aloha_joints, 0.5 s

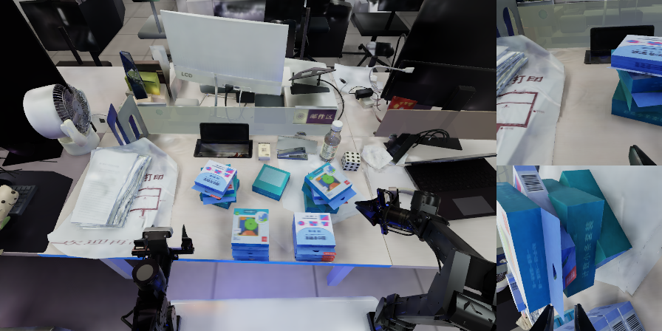R joints -24 79 39 -16 -55 45, 324 -295 119, 63 60 -50, -42 -27 -86, 14. L joints 4 1 1 -6 0 5, 244 313 142, 99 5 -15, 4 -100 -7, 88. Camera -99 62 858, 63 1 -77, -1 -100 -2
[0.064, 0.024, 0.010, -0.100, 0.003, 0.080, 1.00, -0.422, 1.375, 0.688, -0.277, -0.955, 0.779, 0.16]

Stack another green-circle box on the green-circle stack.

[0.064, 0.024, 0.010, -0.100, 0.003, 0.080, 1.00, -0.424, 1.375, 0.691, -0.276, -0.999, 0.772, 0.17]
